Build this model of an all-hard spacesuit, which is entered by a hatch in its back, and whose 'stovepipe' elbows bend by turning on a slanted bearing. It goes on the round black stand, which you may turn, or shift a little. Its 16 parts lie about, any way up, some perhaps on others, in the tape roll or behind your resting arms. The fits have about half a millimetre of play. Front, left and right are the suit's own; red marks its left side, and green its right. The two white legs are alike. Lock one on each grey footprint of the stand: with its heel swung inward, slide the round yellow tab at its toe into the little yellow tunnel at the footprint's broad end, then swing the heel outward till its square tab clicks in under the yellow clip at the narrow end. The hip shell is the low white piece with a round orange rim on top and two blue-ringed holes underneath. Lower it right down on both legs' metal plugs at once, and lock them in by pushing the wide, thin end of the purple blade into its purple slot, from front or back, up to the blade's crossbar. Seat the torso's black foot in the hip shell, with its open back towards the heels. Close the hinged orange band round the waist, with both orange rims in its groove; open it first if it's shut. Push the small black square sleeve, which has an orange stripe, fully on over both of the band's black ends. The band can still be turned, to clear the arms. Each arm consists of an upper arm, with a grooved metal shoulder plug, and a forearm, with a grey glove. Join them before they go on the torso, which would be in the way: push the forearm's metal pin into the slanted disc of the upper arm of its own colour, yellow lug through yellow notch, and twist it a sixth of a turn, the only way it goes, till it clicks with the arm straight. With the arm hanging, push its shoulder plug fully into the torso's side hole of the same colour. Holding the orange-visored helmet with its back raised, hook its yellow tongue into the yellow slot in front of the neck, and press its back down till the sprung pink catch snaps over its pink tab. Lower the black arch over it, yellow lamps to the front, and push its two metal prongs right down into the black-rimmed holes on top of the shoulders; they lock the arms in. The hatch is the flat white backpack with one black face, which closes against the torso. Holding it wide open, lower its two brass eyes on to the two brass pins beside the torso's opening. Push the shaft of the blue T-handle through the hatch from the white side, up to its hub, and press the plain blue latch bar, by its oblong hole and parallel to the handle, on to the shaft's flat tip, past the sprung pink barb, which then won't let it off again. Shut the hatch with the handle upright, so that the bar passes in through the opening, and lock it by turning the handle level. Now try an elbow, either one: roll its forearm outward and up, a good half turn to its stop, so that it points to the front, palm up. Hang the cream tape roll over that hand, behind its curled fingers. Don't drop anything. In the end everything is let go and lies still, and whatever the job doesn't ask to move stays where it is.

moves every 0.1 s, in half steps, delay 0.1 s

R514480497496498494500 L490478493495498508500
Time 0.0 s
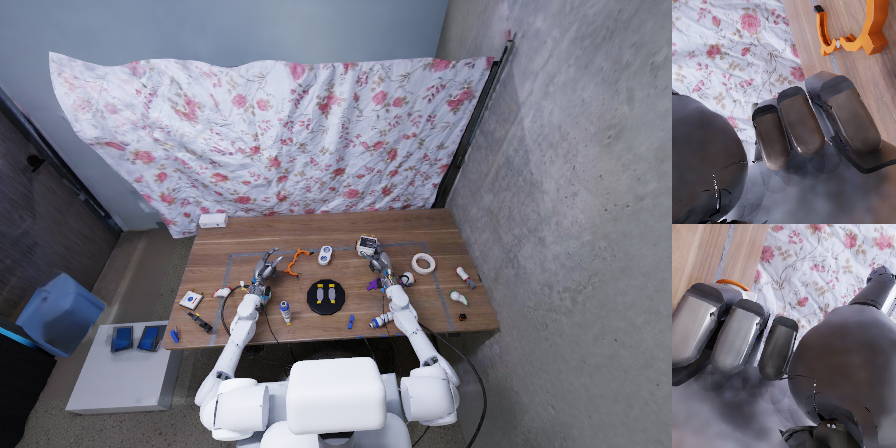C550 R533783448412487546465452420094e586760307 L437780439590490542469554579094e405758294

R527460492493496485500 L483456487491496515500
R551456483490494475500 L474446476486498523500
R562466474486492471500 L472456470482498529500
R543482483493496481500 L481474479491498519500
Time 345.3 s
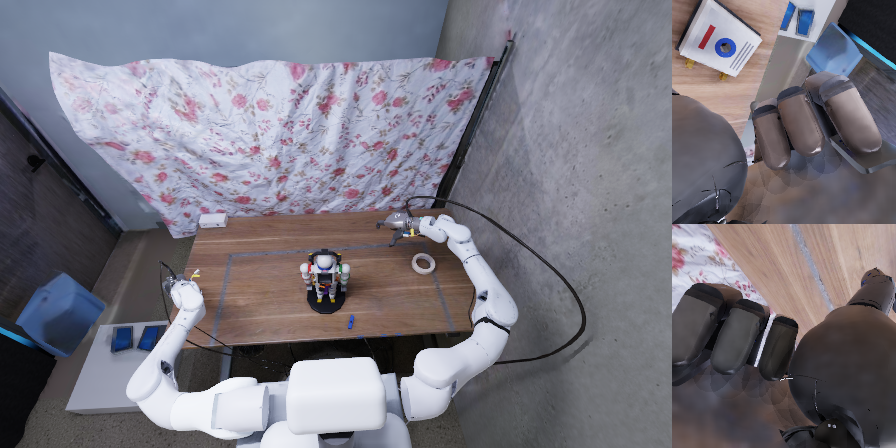C550 R556752448489598514541518411084e613701335 L335799401493598483406499535091e376724293

L486528497494498502500
L492528493494498502500
L496524496
L496520498496500500500
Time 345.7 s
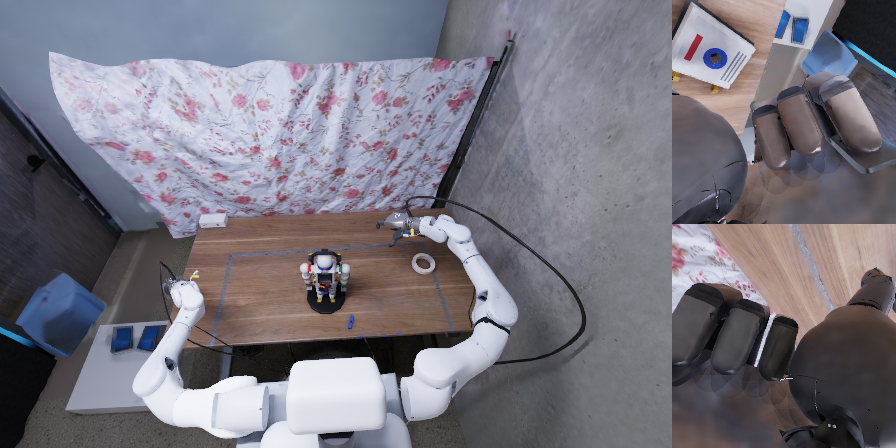C550 R556752448489598514541518411084e613701335 L332804400492598479406500534091e377726295

L496518498
L498516498496500500500
L496516496
L498516498496500500500
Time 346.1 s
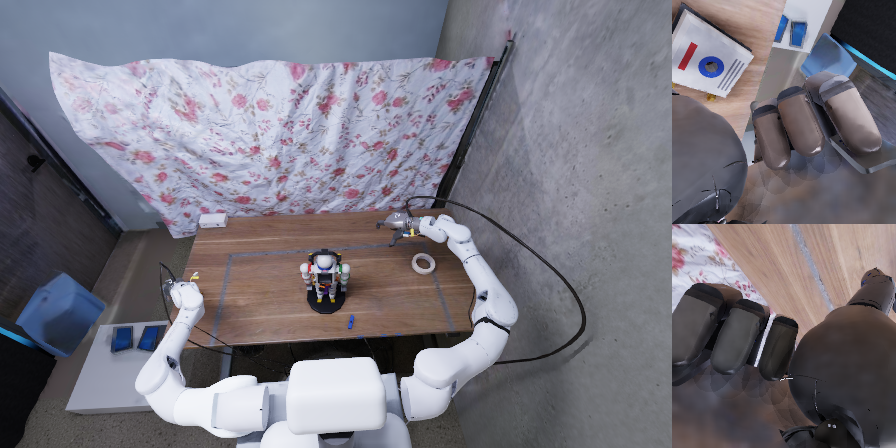C550 R556752448489598514541518411084e613701335 L331806399492597477406500533091e378727296

L500512498
L504508500
L504504502
L504504502
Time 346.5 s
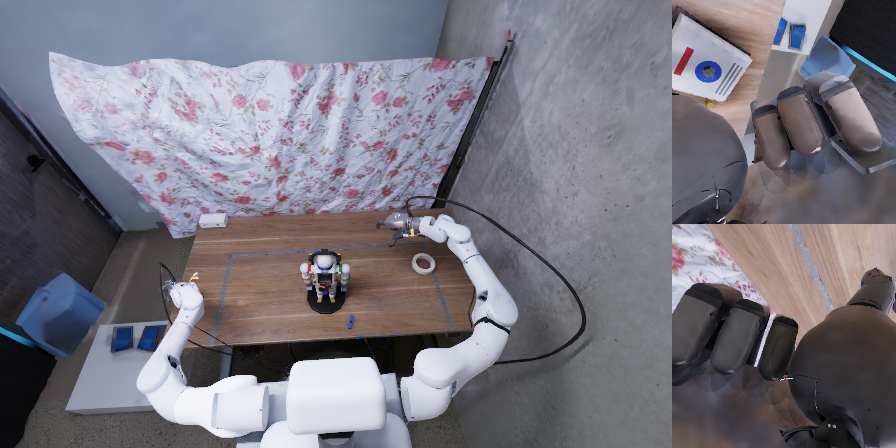C550 R556752448489598514541518411084e613701335 L330807399492597476406500533091e378727297

L506504500
L506504500
L504504500
L504502500
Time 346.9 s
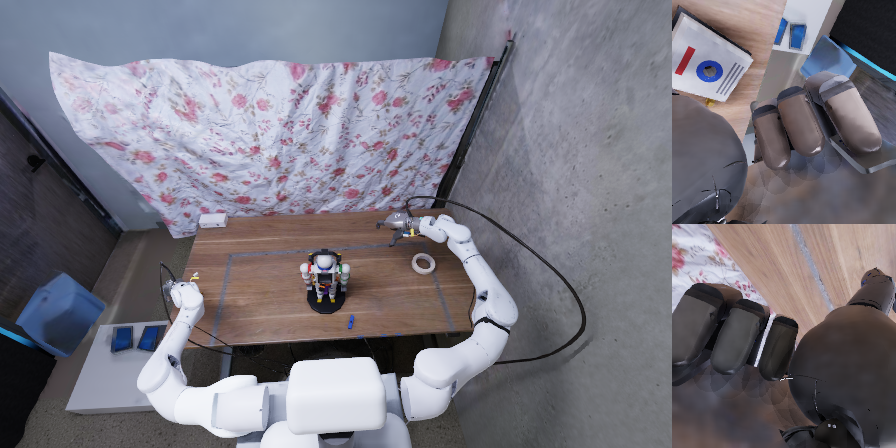C550 R556752448489598514541518411084e613701335 L330808399492597476406500533091e379728297

hold
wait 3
L500518498
L500530496
L499534492
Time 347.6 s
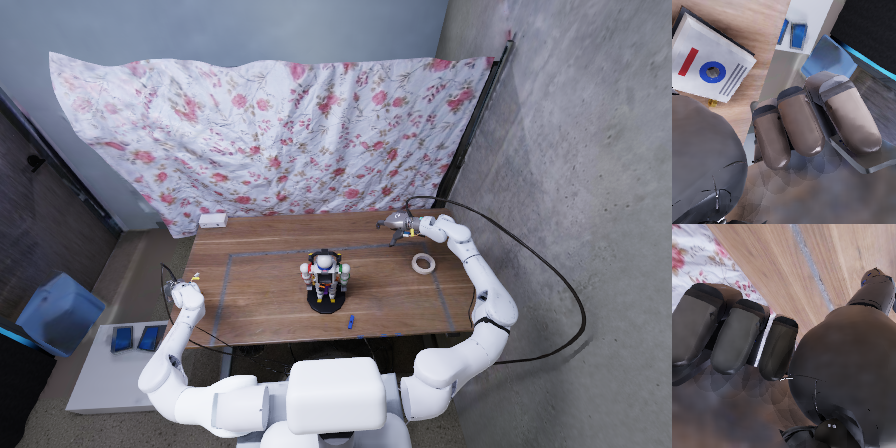C550 R556752448489598514541518411084e613701335 L331810400492597477406500534091e379729297

L497530492
L496526494
L498522494
L498518494
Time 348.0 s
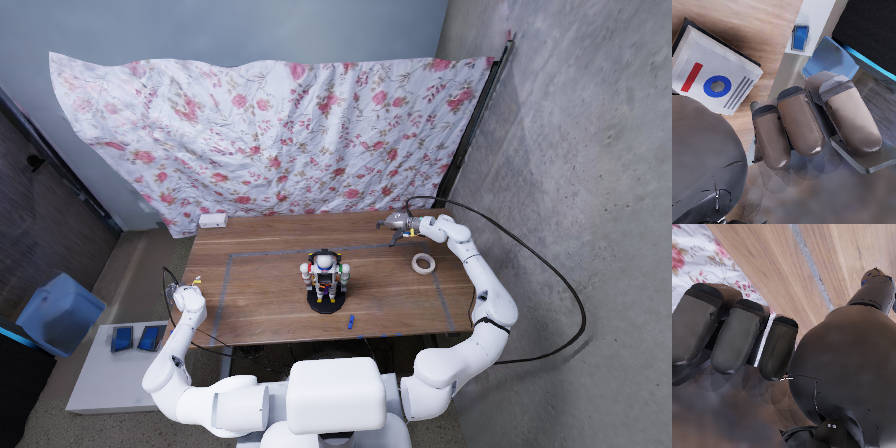C550 R556752448489598514541518411084e613701335 L330815399492597476406500534091e380731298

L498516494
L498516494
L500510498500500500486
L500504502500500500486
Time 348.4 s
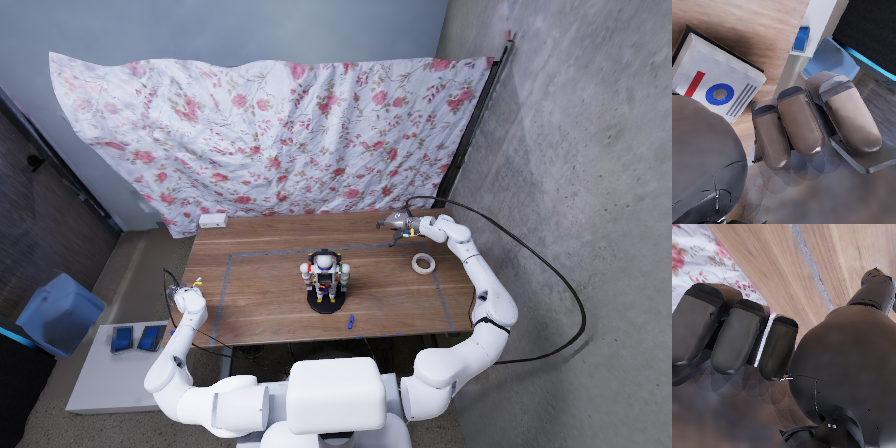C550 R556752448489598514541518411084e613701335 L331817399492597476406500534084e381732298

L498502502500500500485
L498500502500500500491
L498500500500500500460
L498500500500500500460
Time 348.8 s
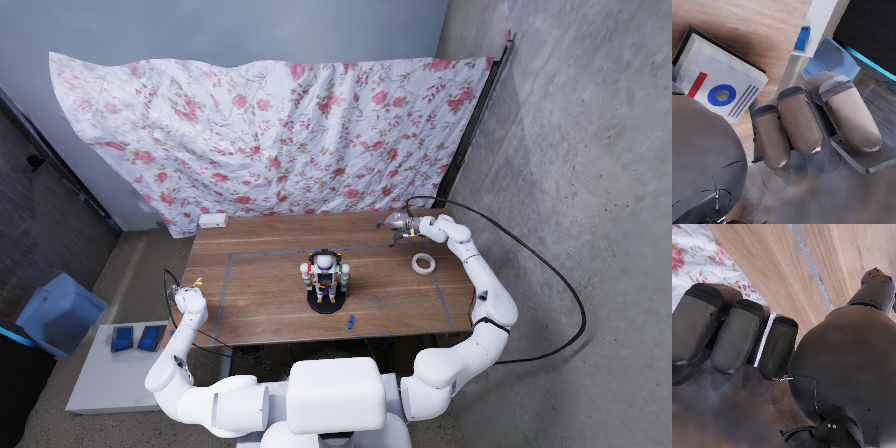C550 R556752448489598514541518411084e613701335 L331817399492597476406500534073e381732298

L498500500500500500460
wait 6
R479506491498498506500 L516476497498500498490
R455514479495498510500 L532452494496500494490
R444520472495496512500 L548444499493500489490
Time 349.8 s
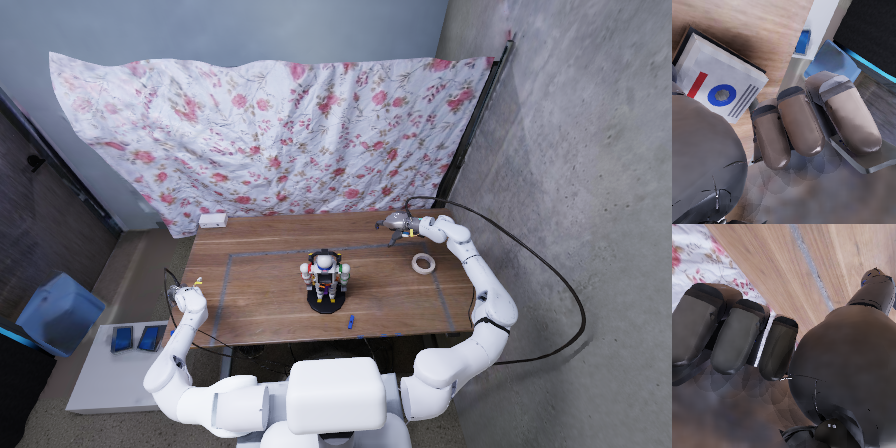C550 R552753446486598513541518411084e613702335 L334813398495596474406504533073e380730298

R440522470495494512500 L556450502489500485490
R446522472495496510500 L560456508491500483490
R442522470495496512500 L560460508489500483490
R436524468495494512500 L564466504487500481490
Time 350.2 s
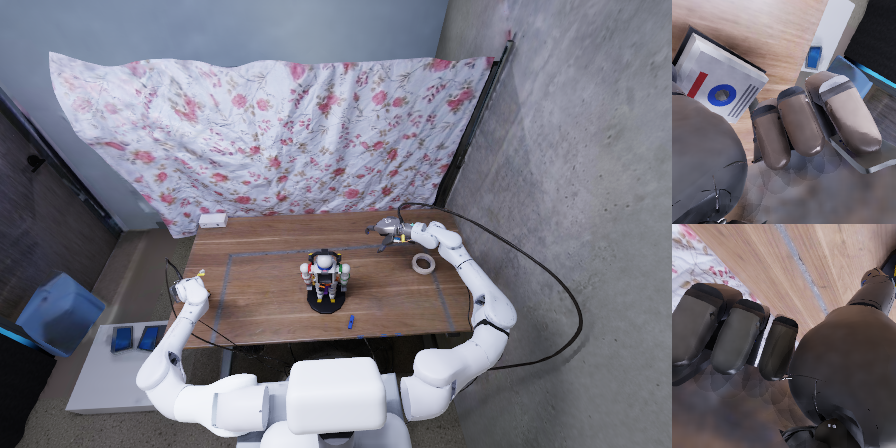C550 R540756441477597510542519411084e613705334 L346806397507594465407519531073e378725300

R440526468495494510500 L562468506489500481490
R436522468493494512500 L562468506489500479490
R434522467493494514500 L568472505489502479490
R436524470495494514500 L568472507489502479490
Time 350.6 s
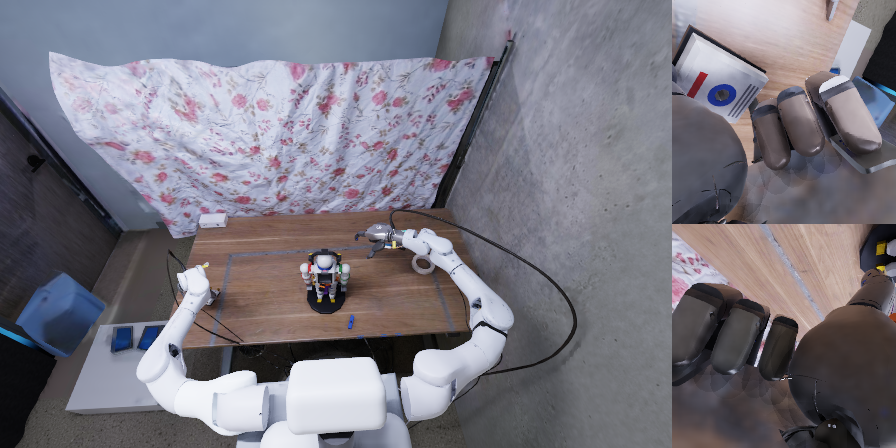C550 R528760435469595506544520412084e613708334 L359801396521588457411535528073e378722304

R461518479497498508500 L570472505489500479490
R485508491 L568472503489500479490
L568472501489500481490
L540482503495500490490e497476518
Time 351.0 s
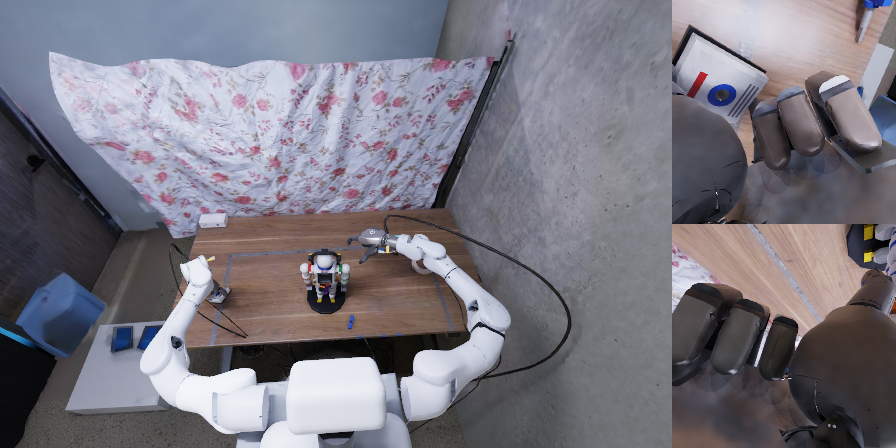C550 R523762433465594504544520412084e612710334 L373796395534579449417551524073e379720309

L542482503495500490490e495470516
L548474495491500487490
L566468498491500481490
L542480503497500488490
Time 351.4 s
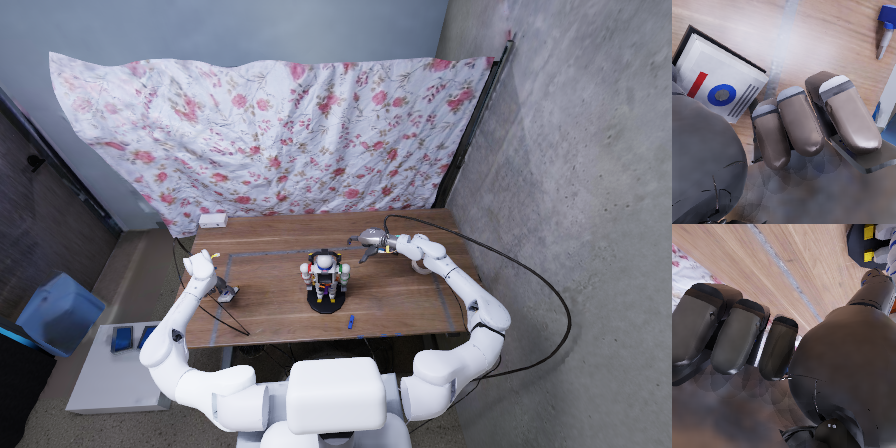C550 R523762433465594504544520412084e612710334 L384792395542572445423561520073e379716312

L542480501497502490490e497474512
L556474496493500485490e497468516
L558464496491500485490
L536476498495500492490
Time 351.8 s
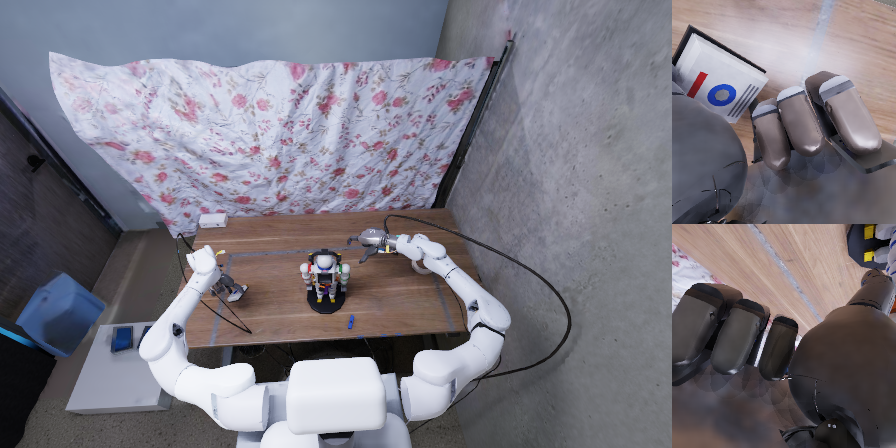C550 R523762433465594504544520412084e612710334 L394787394550565442430569517073e379713315

L540476501497502490490
L555470494495502486490
L561462494493500485490
L534476498497500492490
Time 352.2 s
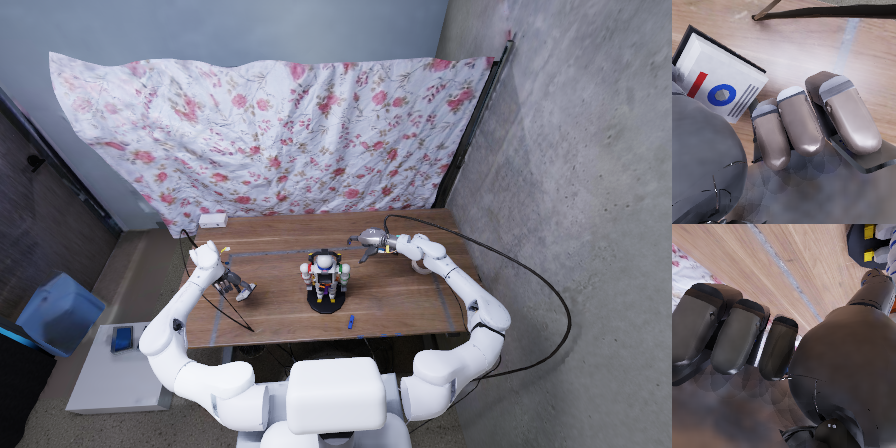C550 R523762433465594504544520412084e612710334 L405782392556556439437577514073e380709318

L532474498496502494490
L547466493493500487490e501468514
L559456494493500485490
L530472500498500494490
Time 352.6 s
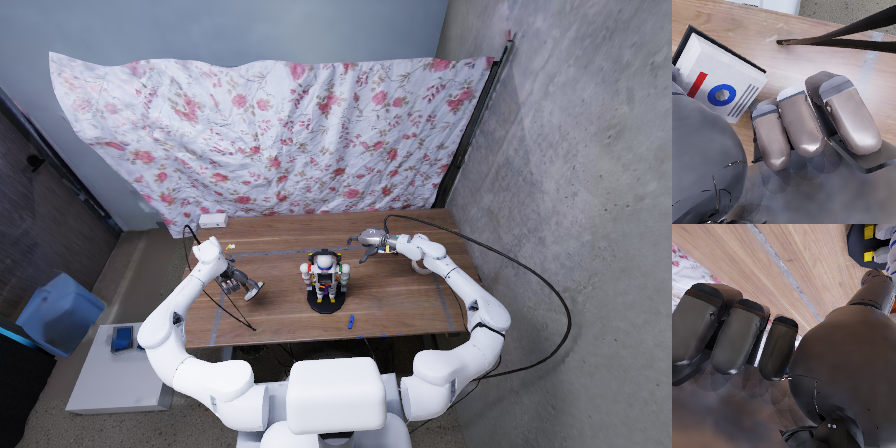C550 R523762433465594504544520412084e612710334 L414776391561549437444582510073e380704320

L536472498499502492490
L551464493495500486490
L559456494493502485490
L534472496497502492490
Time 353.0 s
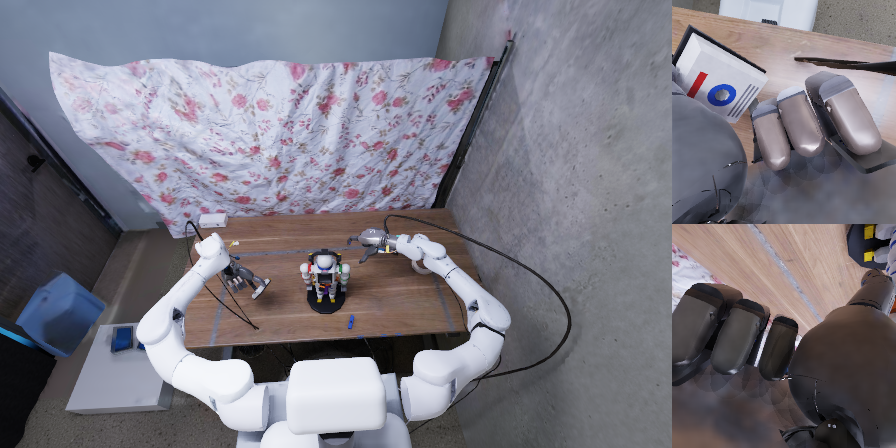C550 R523762433465594504544520412084e612710334 L424769390564541435452587508073e380701322

L534472496499500492490
L547464493495500488490
L559454492495502484490e503472510
L534470496499502490490
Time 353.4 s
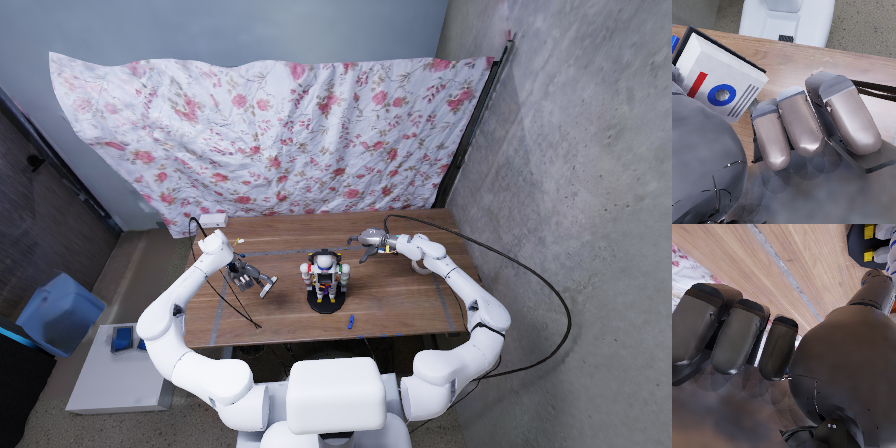C550 R523762433465594504544520412084e612710334 L433762389568532434461592505073e381698324

L530474496499500492490
L549466491495500486490
L561460490495502482490e505480508
L538476495497502488490e502476506
